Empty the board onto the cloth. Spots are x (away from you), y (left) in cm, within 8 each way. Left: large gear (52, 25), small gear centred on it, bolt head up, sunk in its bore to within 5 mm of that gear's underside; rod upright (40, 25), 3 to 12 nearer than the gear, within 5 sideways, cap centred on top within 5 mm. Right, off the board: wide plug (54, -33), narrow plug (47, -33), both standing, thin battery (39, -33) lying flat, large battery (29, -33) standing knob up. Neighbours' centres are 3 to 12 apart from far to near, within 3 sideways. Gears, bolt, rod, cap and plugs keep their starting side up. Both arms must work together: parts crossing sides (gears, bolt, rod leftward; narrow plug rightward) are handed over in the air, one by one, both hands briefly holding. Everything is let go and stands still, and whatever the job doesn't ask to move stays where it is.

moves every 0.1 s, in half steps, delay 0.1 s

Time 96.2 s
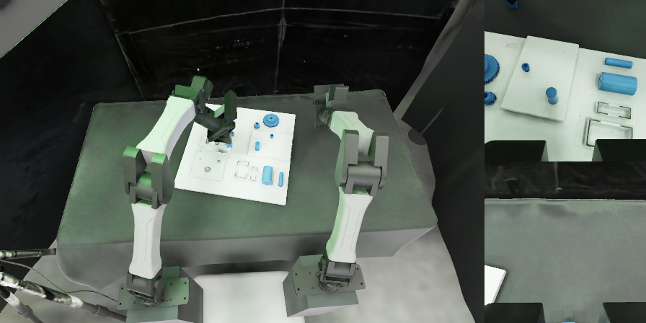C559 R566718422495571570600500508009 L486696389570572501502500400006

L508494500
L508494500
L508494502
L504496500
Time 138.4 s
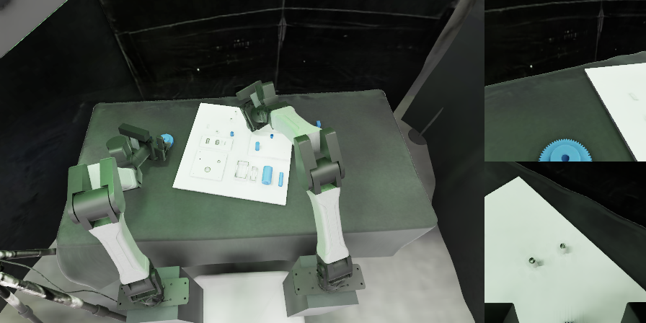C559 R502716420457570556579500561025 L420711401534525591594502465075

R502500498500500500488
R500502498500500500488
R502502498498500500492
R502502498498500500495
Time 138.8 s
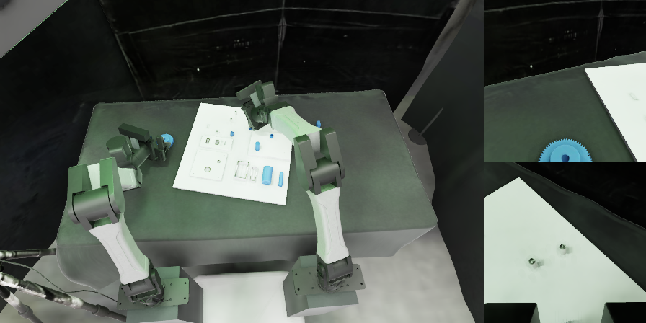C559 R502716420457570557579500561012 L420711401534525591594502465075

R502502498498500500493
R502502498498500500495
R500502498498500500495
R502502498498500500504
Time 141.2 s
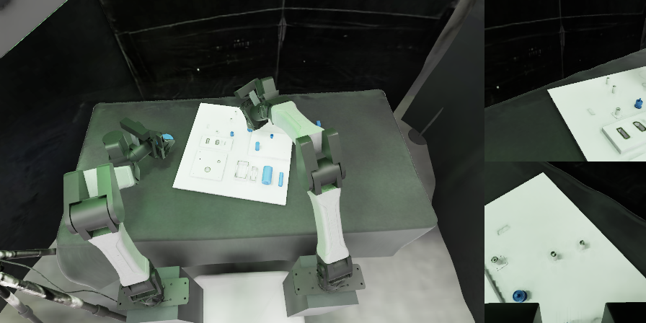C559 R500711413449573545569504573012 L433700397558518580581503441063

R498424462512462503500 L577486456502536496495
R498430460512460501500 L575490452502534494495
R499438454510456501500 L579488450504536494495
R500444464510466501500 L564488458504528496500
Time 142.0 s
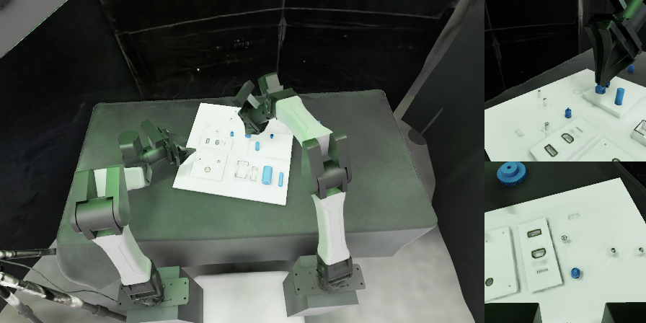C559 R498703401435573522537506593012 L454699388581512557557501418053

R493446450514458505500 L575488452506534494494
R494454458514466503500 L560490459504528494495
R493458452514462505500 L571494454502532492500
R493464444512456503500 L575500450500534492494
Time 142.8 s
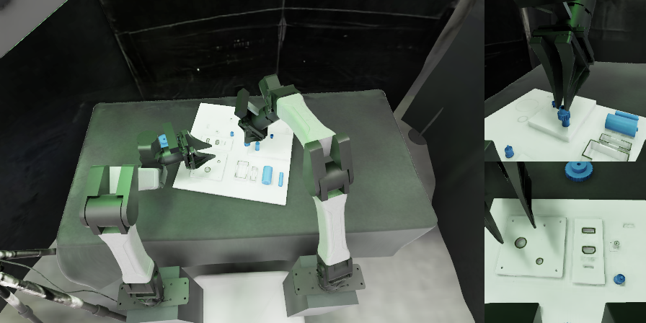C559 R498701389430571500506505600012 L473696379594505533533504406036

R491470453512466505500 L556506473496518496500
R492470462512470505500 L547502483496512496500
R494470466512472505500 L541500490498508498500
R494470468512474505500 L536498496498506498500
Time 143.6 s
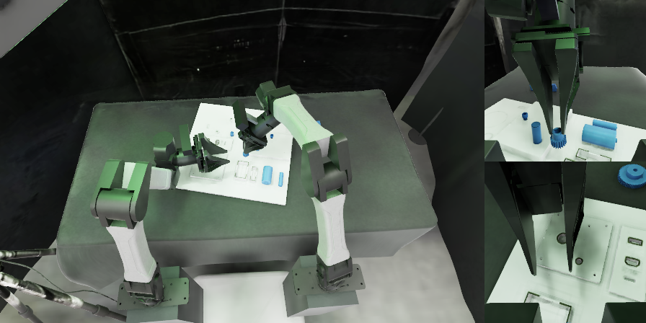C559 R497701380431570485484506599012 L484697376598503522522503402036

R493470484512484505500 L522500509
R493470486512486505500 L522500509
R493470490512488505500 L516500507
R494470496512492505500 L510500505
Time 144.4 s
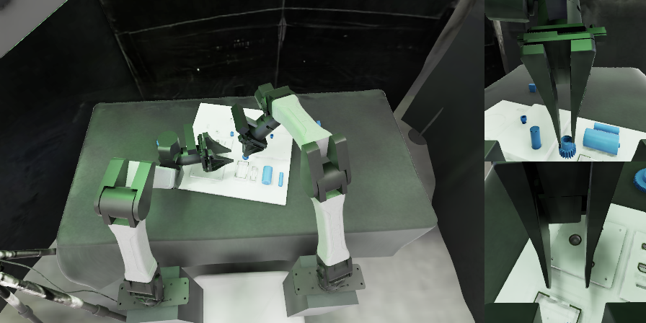C559 R496701377432570481478505597012 L487698377597503522522503402036

R496474502510498503500 L504500500
R496486500
hold
R500508502
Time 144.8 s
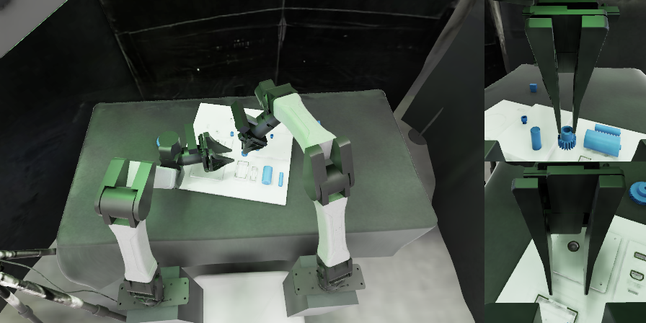C559 R496696377430570483476500597012 L487697377597503523523502403036

R502510502
R502510502
R502510500
R502510500
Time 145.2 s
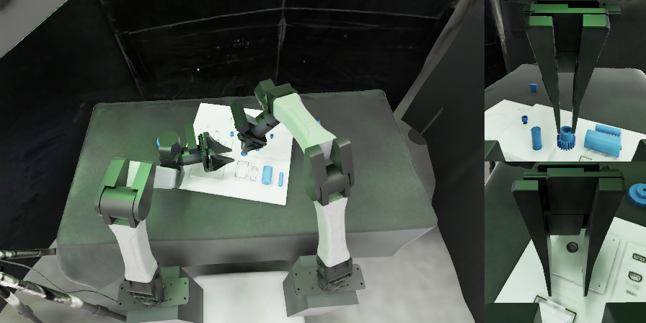C559 R495696377430570484476499597011 L487697377597503523523502403036

R502510498
R504510498
R504510498
R502508498
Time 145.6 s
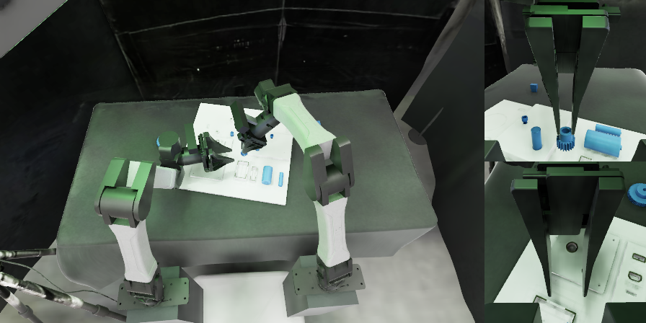C559 R495697377430570484476499597011 L487697377597503523523502403036

R502506500
R502506500
R502506500
R502506500 L516500503
R502506500 L528498506
R502506500 L534498508
R502506500 L525498513
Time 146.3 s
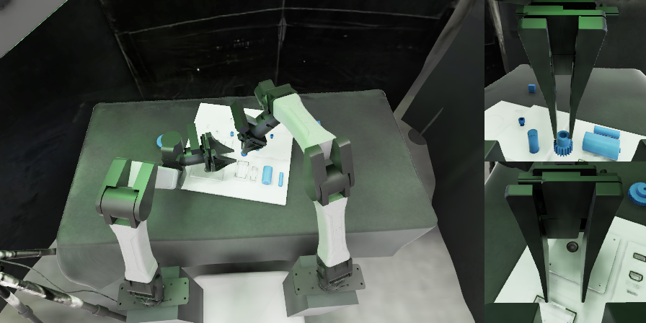C559 R496697377430570484477499597011 L491698376598503522522502402036

R502504500 L517498519
L513498519
L517498517
L519498513
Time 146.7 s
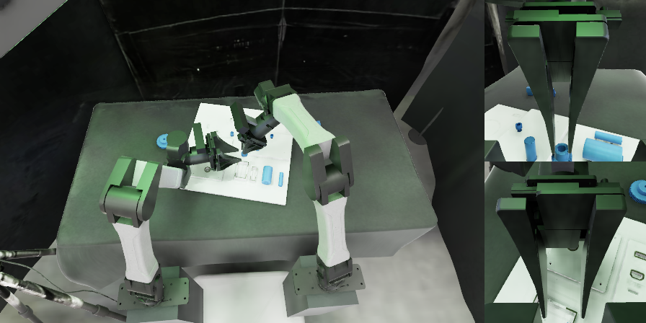C559 R496697377431570483477500597011 L494697377597503522522502403036

L515500513
L513500513
L511502513
L507500512
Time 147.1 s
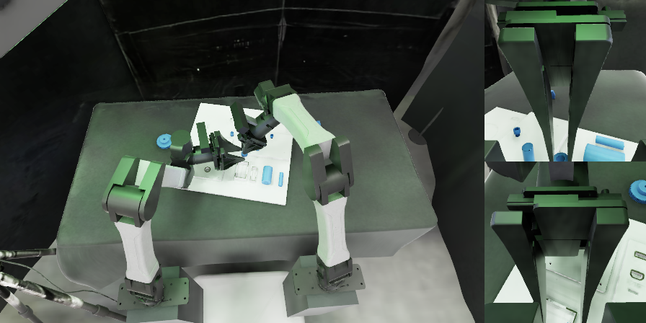C559 R496697377431570483477500597011 L496697378597503522522503403036

L503500510
L501500510
L499500510
L500502508
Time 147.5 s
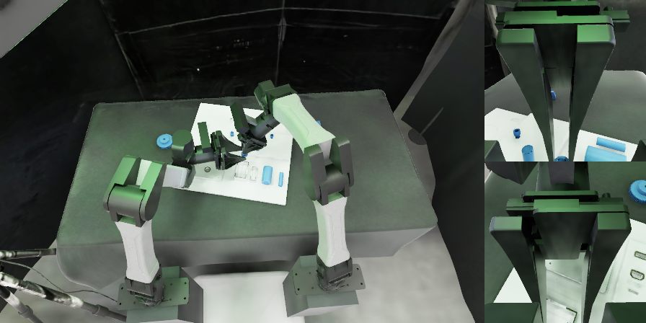C559 R496698377431570483477500597011 L497697378597503523522503403036

L500502506
L500504504
L500504502
hold
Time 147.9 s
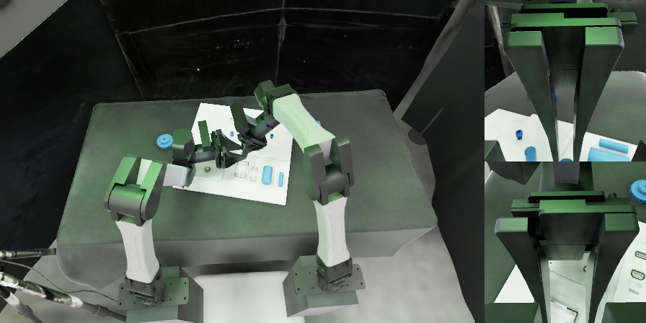C559 R496698377431570483477500597011 L497697379597503523523502403036

hold
hold
L500506500
L502508500
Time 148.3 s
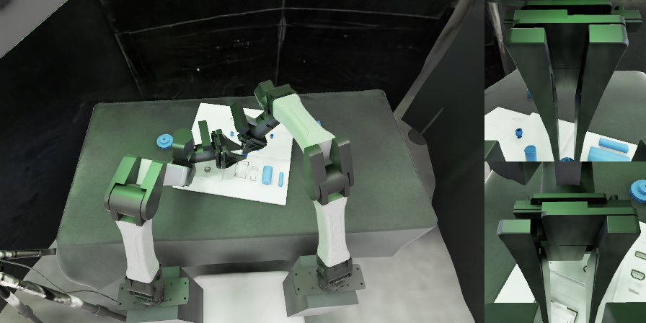C559 R496698377431570483477500597011 L497697379597504523523502403036

L502508500
hold
L502496500
L502494498
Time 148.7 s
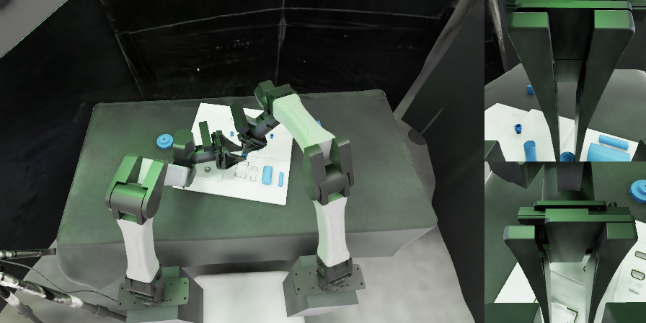C559 R496698377431570483477500597011 L497699379597504523523500403036

L502494498
L502494498
L502494498
L502496498
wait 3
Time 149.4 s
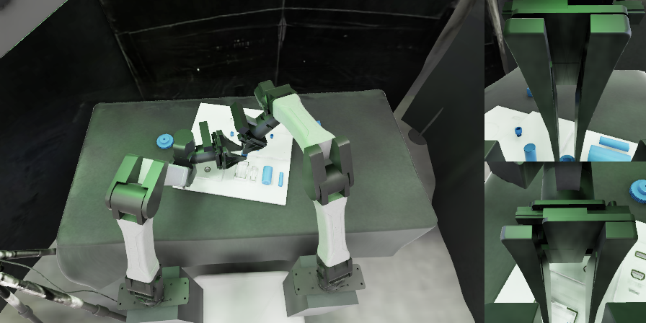C559 R496698377431570483477500597011 L497698379597503523523502403036

L498500498500498498494
L498502498500500500494
L498502498498500500488
L500504498498500500488
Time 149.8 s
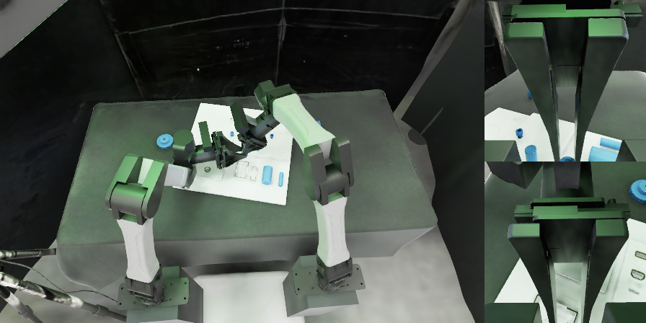C559 R496698377431570483477500597011 L497698379597503523523503403028

L500504498498500500488
L500504500498500500489
L498504500498500500494
L500504498498500500494
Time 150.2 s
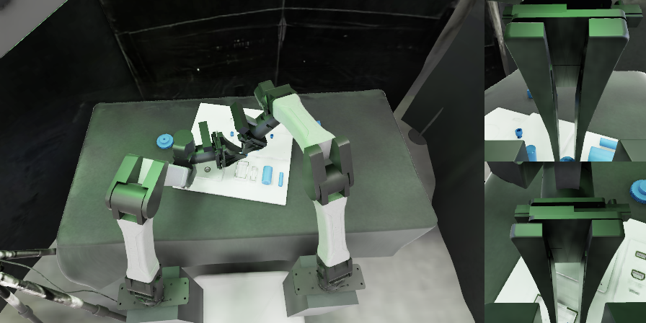C559 R496698377431570483476501597011 L497698379597503523523502403019

L500504500500500500494
L500504500500500500504
hold
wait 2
R498498502500500502517
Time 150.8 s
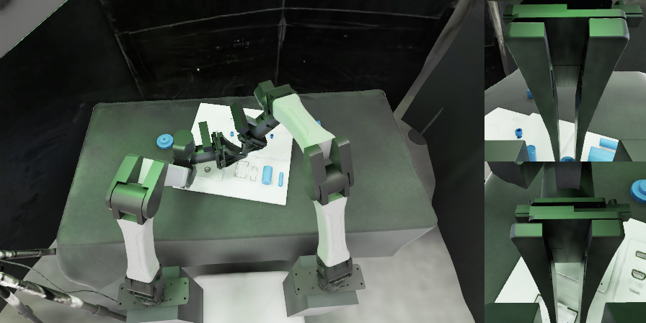C559 R496698377431570483476501597011 L497698379597502523523502403019

R498498502500500502517
R498498500500500502515
R498498500500500502513
R498498500500500502513
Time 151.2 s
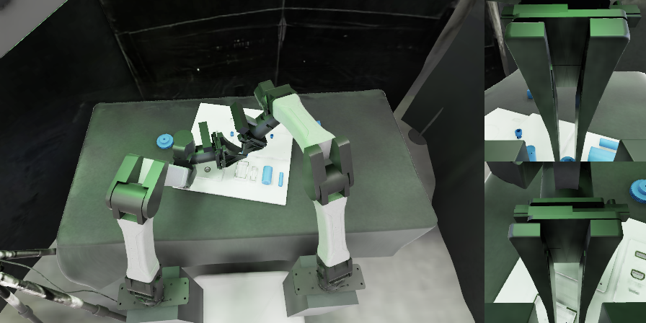C559 R496698377431570483476500597014 L497698379597502523523502403020

R498498500500500502513
R514488505500500502513 L480502499498498500500
R532476510500502502513 L460504496498496500500
R543478516500514500513 L436504496498488500500
R557480523500526498513 L408506499496480502500
R563484524500528494513 L416510501494482504500
R580492537503542488512 L401514511492474504500
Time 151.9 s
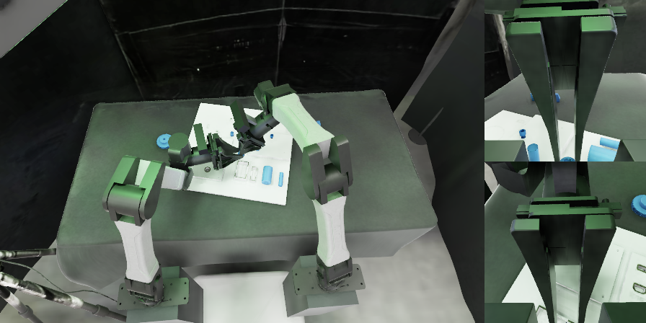C559 R491696375425563479474502597015 L493697377597501525525504403020

R601496550505554480512 L385514522492464502500
R609498554507556476512 L383512523494462502500
R627502565508566468511 L364512532494454502500
R635506566508560462511 L376514535492458502500
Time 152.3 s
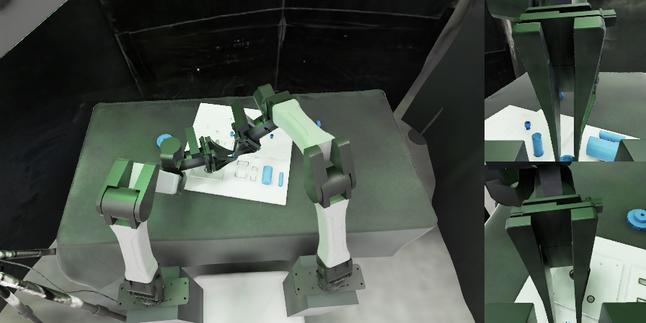C559 R487695375418555483481503598015 L488696376595499530530506405020

R643510564508556458511 L388518534488462501500
R609506552506550472500 L406500531496466502500
R545510517503530484500 L461484512504484500500
R520512505501530490500 L448482507504480500500
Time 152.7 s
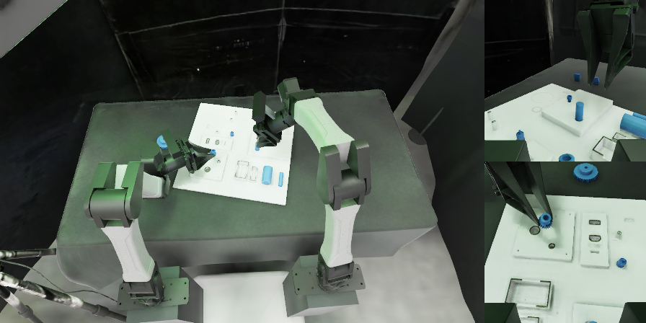C559 R508698385427568506510503599027 L470702381587504549549499413019

R525508515504536494500 L423474514506474500500
R525498521506536494500 L425468518510474501500
R529494528508538496500 L421460520514472501500
R532494536510542497500 L421458520514472503500
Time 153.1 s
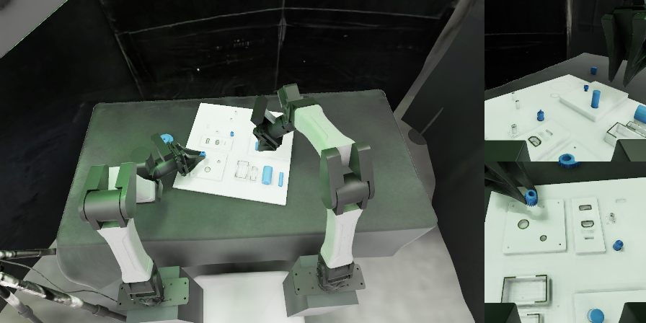C559 R509701386430570515524504597027 L458704382580505560560496420019

R532498528508538496500 L433458516514476503500
R536500530506542498500 L423456520514472503500
R538498532508546498500 L419458518514472503500
R534496528508540498500 L429462514512476503500
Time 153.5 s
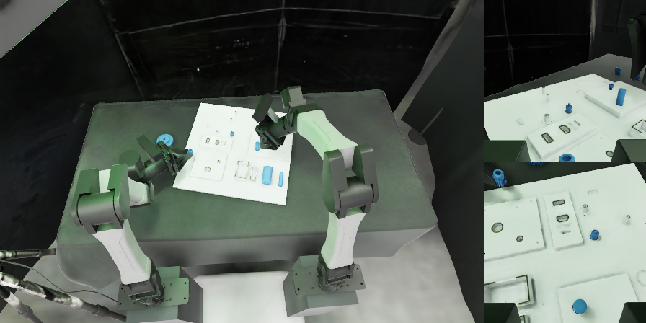C559 R513703389435571527541504591027 L447704384571505570570497429019

R536494528508542498500 L421460516514472503500
R538494532508544498500 L419460518514472503500
R534494528508540498500 L431458514514476503500
R538494528506544496500 L425468516514472503500
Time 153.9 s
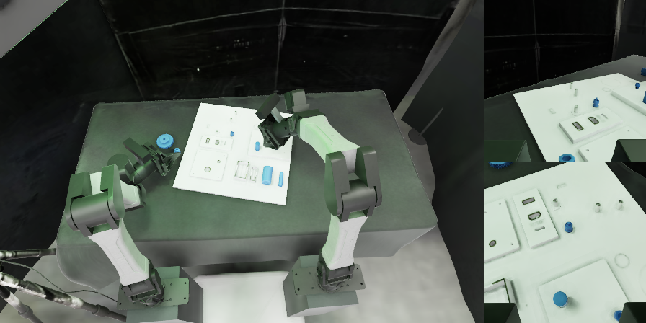C559 R516705392441571538557503582027 L435704385560505580580498440019

R540494528506546496500 L425478516512472503500
R539492524506540498500 L435484514510474503500
R537492522506538498500 L441498513508476500500
R535490520506534498500 L451506511506478500500
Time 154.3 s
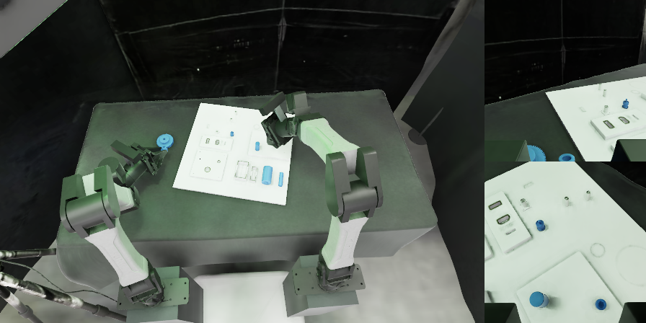C559 R520706395449572548570503571027 L425704387549504587587500451019

R531490516506530498500 L457510510506482500500
R529490512506526498500 L460502508508482500500
R528490510506524498500 L465494510510486503500
R524490507506518498500 L471488508510488503500
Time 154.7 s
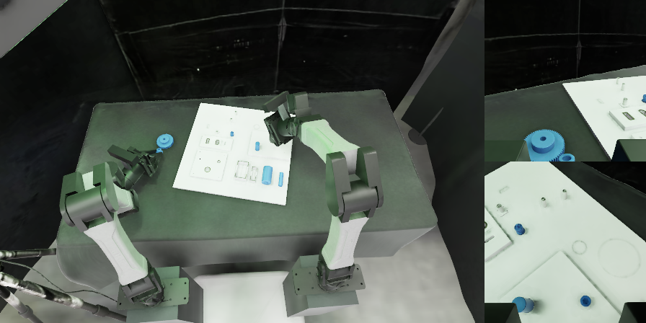C559 R522707398455572553578503562027 L420709387542505591591499458019

R522488507506516498500 L475486509510490503500
R522488505506516496500 L476486507508490502500
R522490505506516496500 L476488507508490500500
R522490503504516496500 L476490507506490500500
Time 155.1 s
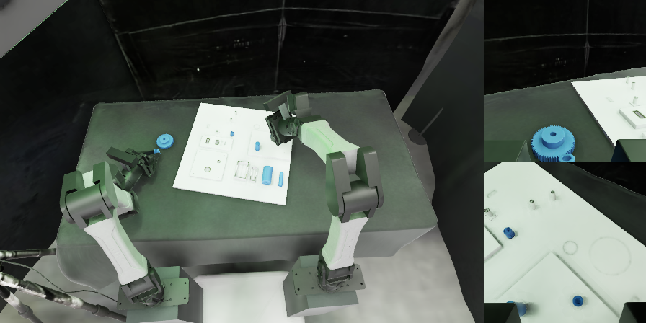C559 R523707399458571556581502558027 L418710388539504592592500461019

R520490501504514498500 L478492507506492500500
R518490501504510498500 L482488505506494500500
R516488499504508498500 L486482505508496502500
R514490499504506498500 L488478505508498502500
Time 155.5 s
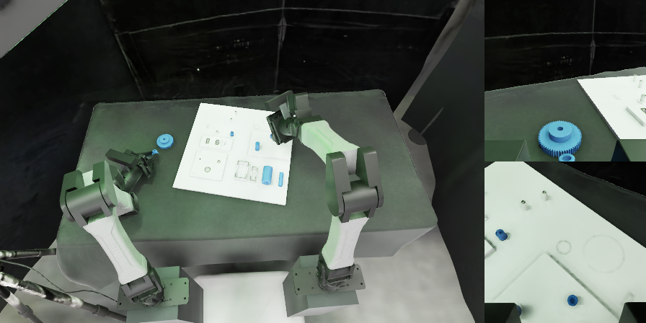C559 R524707399460571558583502555027 L416711388536504593593500464019

R514490499504506498500 L490478505508498502500
R514490499504506498500 L490480505506498502500
R512490499504504498500 L492480506506498500500
R508490498 L492480506506498500500
